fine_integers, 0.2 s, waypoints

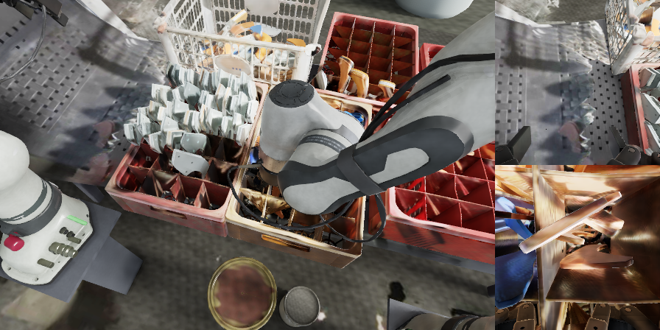R 224 -45 67, 0 -1 -100, 1 -100 1, 50. L 345 527 369, 44 2 -90, -1 -100 -2, 88. Camera -98 -78 718, 51 16 -85, 30 -95 0
22387,-4489,6726,31360,221,-39,5029,34466,52680,36927,-30407,268,-7012,8755

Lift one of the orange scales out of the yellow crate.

22431,-4174,6432,31354,219,38,5027,34466,52680,36926,-30407,268,-7012,8820
